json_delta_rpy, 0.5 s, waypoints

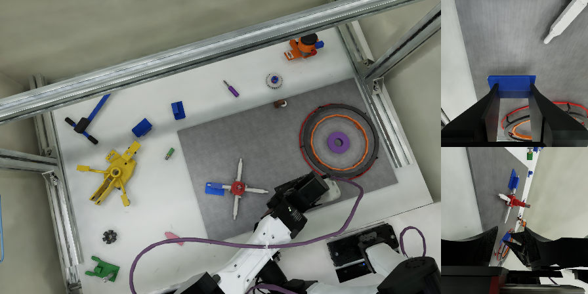R 132 -12 84, 88 27 -40, 37 16 91, 63. L 199 -133 64, 10 -44 -89, 99 13 4, 36. Camera 233 70 956, 18 -5 -98, -28 -96 0

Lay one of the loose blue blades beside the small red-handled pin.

{"right": {"position": {"x": 0.0, "y": -0.2, "z": 0.0}, "grip": 0.74}, "left": {"position": {"x": -9.3, "y": -28.9, "z": -13.8}, "rotation": {"roll": -3.2, "pitch": 1.3, "yaw": -6.4}, "grip": 0.00}}
